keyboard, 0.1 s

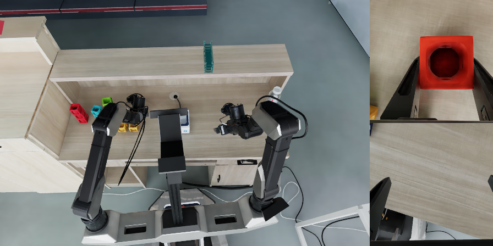R 173 968 536, -23 82 52, 95 6 32, 106. L -286 1084 696, -17 76 62, 97 0 26, 44. Camera 1108, -2 87 50, 100 2 0

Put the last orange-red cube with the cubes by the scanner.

L> r9 x14
